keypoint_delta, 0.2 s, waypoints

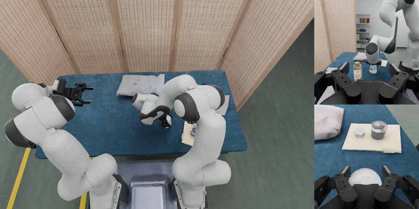R 106 1162 571, 70 71 -9, -13 0 -99, 68. L -368 903 605, 99 12 4, 4 0 -100, 85. Camera 1225, 1 86 52, 100 -1 0

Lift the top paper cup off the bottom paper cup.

R498498503501500504500501495 L500500500500500504500500495
